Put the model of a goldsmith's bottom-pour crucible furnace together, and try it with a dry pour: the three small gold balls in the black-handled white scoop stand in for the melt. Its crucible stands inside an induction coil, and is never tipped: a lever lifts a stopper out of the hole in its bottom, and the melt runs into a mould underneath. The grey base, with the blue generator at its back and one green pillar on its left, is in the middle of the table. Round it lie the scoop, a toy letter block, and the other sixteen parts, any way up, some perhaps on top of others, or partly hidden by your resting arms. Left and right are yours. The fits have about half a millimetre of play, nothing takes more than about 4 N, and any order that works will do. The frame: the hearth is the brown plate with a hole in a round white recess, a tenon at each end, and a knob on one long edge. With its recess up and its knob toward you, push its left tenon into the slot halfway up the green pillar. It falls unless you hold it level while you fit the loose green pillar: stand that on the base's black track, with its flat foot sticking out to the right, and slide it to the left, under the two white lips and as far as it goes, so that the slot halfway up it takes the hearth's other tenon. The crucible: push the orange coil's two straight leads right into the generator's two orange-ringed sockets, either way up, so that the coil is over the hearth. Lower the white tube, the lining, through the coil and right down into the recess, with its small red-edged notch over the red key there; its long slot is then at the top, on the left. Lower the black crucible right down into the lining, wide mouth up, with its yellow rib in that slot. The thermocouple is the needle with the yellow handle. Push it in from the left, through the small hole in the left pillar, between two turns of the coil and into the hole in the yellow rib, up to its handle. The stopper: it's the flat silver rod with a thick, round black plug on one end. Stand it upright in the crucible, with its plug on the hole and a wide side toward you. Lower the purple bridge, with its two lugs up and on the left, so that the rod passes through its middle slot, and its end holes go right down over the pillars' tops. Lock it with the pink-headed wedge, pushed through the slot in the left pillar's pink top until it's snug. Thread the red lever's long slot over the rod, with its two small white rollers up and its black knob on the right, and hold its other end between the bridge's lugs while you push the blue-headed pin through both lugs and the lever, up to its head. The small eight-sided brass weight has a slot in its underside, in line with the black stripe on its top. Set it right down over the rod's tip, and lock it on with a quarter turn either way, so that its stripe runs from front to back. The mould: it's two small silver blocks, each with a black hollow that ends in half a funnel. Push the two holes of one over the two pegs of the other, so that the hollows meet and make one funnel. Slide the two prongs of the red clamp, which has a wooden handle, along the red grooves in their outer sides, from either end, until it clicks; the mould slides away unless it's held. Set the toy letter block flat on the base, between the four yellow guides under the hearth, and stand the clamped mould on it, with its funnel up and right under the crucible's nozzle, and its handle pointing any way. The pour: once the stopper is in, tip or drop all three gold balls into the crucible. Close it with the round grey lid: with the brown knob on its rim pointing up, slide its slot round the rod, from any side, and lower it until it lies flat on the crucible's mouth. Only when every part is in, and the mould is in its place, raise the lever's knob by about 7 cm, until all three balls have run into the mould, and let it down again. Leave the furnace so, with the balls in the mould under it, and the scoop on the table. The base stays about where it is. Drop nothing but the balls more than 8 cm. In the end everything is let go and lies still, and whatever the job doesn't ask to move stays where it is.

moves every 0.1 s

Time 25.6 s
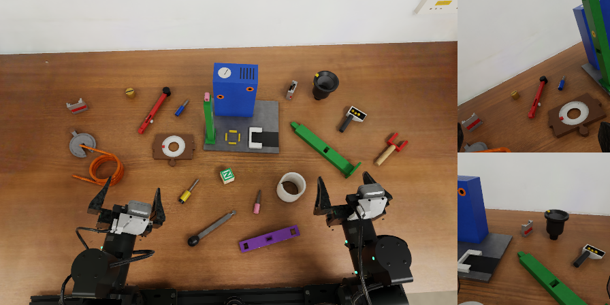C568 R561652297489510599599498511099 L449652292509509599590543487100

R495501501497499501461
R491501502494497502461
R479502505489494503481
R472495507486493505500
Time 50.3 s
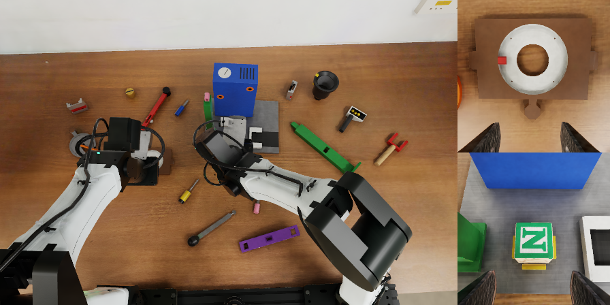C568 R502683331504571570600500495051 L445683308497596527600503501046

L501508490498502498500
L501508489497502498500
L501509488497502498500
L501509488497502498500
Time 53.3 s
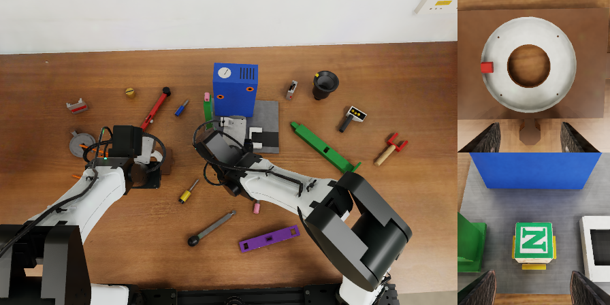C568 R502683331504571570600500495051 L445692309500596528600501499046

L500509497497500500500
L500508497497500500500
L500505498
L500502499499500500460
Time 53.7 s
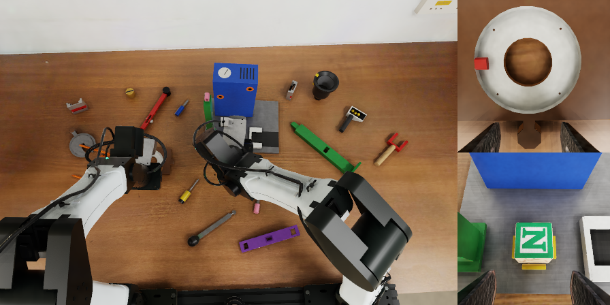C568 R502683331504571570600500495051 L445694308500597525600501499034

L500501500500500500460
L500500500500500500477
L500500500500500500485
L500500500500500500485
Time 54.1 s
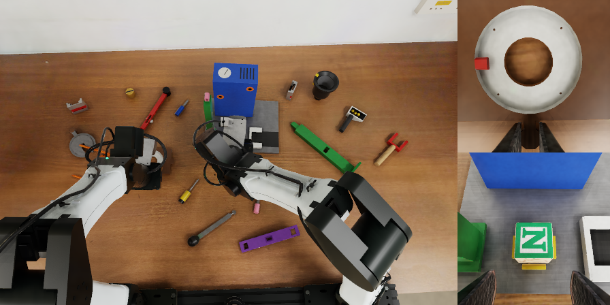C568 R502683331504571570600500495051 L445694308500597525600501499015

L500500500500500500485
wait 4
R505493502499499501500 L500495500
R510487505498498502500 L500489500
R519470507498493506500 L504477496500499499490
R528459508497490509500 L508465493500498498490
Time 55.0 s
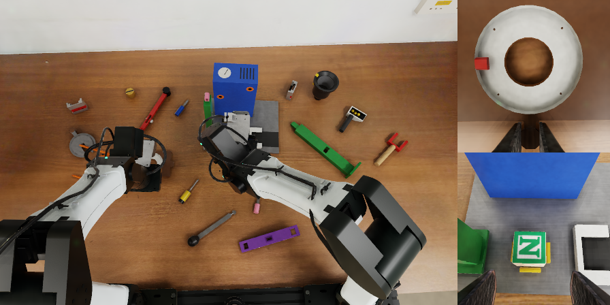C568 R505676332499571570600504497051 L445693304500598520600500499015

R532459504497487509500 L515462488502494496490
R526465499497485508500 L520462490506491494490
R519476493496484506500 L524465487506489493490
R518480489497483505500 L525474486503488493490
